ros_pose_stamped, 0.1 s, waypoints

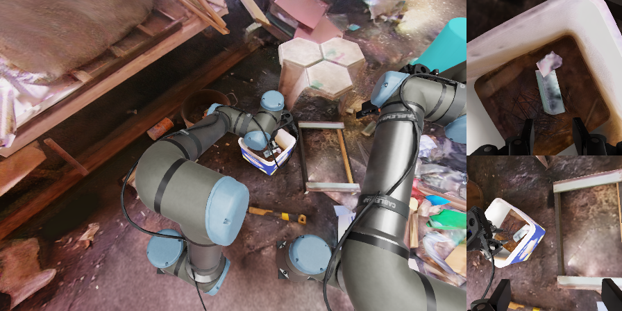R 377 -398 412, 26 31 -91, -2 -94 -33, 87. L 454 -122 118, 7 -10 -99, -91 -42 -2, 40. Camera -106 18 1016, 49 1 -87, 4 -100 1
right_pose: {position: {x: 0.3772, y: -0.3984, z: 0.4122}, orientation: {x: -0.977, y: 0.032, z: -0.129, w: 0.165}}
right_gripper: {position: 0.0872}
left_pose: {position: {x: 0.4543, y: -0.1225, z: 0.1185}, orientation: {x: 0.840, y: -0.538, z: 0.058, w: 0.025}}
left_gripper: {position: 0.0405}

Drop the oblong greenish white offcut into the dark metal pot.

right_pose: {position: {x: 0.3777, y: -0.3990, z: 0.4113}, orientation: {x: -0.977, y: 0.032, z: -0.130, w: 0.164}}
left_pose: {position: {x: 0.4536, y: -0.1247, z: 0.0993}, orientation: {x: 0.843, y: -0.535, z: 0.057, w: 0.024}}
